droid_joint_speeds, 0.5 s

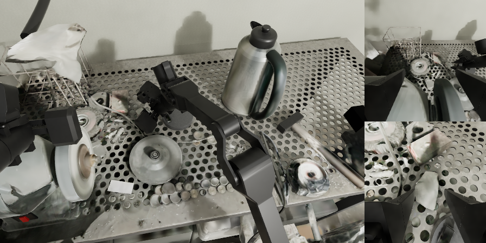R joints 19 140 117 -32 -20 -26, 549 25 44, 39 50 -77, 78 -62 -1, 50. L joints -1 69 78 -42 1 -1, 359 219 314, 83 -3 -56, -3 -100 1, 86. Camera 65 -5 666, 56 -10 -82, -17 -99 1

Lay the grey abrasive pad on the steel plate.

[0.02, -0.10, -0.12, 0.02, 0.09, 0.11, 0.25, 0.00, 0.00, 0.00, 0.00, 0.00, 0.00, 0.00]
